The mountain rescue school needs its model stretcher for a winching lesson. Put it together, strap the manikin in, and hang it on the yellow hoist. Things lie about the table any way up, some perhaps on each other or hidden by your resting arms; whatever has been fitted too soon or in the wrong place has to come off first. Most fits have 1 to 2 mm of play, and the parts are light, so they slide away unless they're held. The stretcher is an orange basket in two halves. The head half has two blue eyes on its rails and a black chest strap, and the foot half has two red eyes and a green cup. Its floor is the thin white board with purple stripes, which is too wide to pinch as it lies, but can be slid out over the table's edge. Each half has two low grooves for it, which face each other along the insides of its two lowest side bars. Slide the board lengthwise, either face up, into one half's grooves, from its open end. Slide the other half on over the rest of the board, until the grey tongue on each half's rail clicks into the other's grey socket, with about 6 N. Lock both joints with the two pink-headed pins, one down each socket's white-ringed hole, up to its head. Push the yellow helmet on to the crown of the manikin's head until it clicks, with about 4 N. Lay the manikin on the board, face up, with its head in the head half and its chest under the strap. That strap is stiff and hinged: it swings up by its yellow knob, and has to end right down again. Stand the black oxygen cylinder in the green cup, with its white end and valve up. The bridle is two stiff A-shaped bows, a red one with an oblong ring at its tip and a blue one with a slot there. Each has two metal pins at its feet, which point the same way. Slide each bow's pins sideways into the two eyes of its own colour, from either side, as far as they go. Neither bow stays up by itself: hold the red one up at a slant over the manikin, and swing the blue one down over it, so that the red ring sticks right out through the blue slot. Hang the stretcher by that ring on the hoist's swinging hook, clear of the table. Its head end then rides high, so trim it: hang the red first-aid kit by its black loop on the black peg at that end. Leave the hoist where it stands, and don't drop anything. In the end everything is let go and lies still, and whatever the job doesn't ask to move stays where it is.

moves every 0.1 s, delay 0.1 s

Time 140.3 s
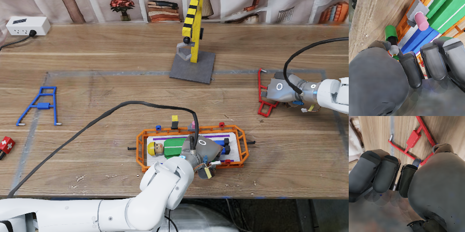C559 R586707397531586541578501437033e620626283 L527703335520598496520500598015e418649282

L499503498500500500515
hold
hold
hold
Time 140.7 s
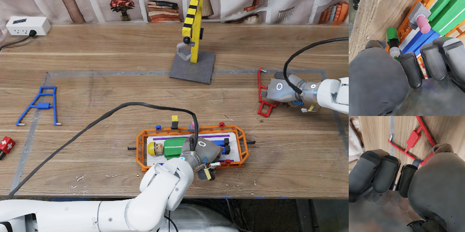C559 R586707397531586541578501437033e620626283 L526704335520598496520500598030e417649282

hold
R510500512503500497500 L499490501
R520501523506501495500 L497482501
R523502529507501495500 L497469503
R522502529506501495500 L498460503
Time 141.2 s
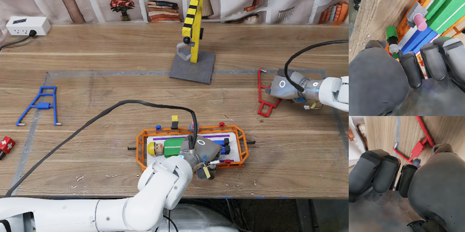C559 R591707403536582545578501437033e619626285 L525700334519598495520501598030e417648283

R512501518503501497500 L497449508498499499500
R502499507 L495445512496498498500
R498500501 L490439524492495496500
L486438530488494495500
